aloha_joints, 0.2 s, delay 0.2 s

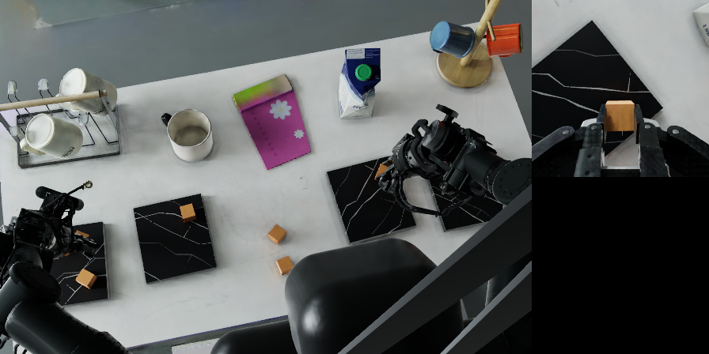R joints 73 -22 -27 48 74 -21 -27, 451 -246 54, 21 22 -95, 83 -56 6, 29. L joints -70 36 41 -44 81 -16 -34, 412 412 54, 26 -15 -95, -51 -86 0, 29. Camera -71 105 1452, 37 -6 -93, -17 -98 0
[-1.215, 0.624, 0.710, -0.763, 1.406, -0.284, -0.596, 0.32, 1.276, -0.388, -0.479, 0.830, 1.299, -0.367, -0.465, 0.32]

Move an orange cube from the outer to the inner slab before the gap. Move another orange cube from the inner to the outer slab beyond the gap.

[-1.167, 0.589, 0.688, -0.720, 1.362, -0.299, -0.564, 0.15, 1.237, -0.345, -0.479, 0.759, 1.299, -0.342, -0.479, 0.16]
